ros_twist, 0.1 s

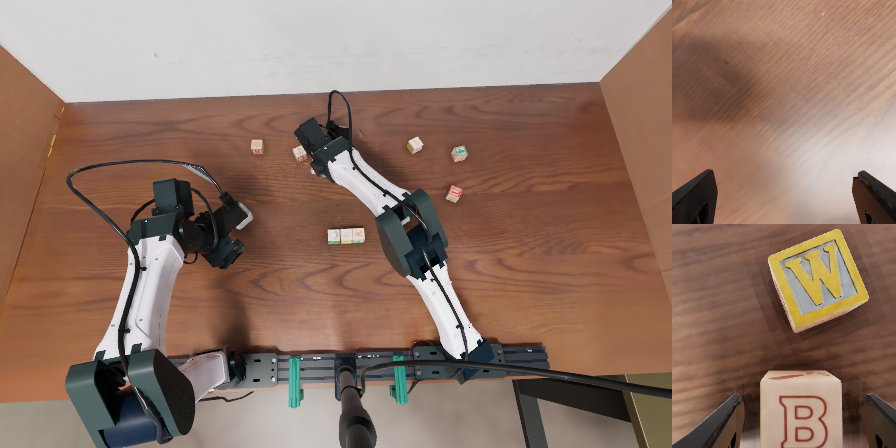R 510 2 21, 47 -12 -87, -25 -97 0, 54. L 276 246 114, 24 -25 -94, -71 -70 0, 65. Camera 44 15 864, 33 -1 -94, -4 -100 -1

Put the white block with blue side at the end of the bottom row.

right_twist: {linear: {x: 0.000, y: 0.000, z: 0.000}, angular: {x: 0.00, y: 0.00, z: 0.00}}
right_gripper: {position: 0.051}
left_twist: {linear: {x: 0.000, y: 0.000, z: 0.000}, angular: {x: 0.00, y: 0.00, z: 0.00}}
left_gripper: {position: 0.065}
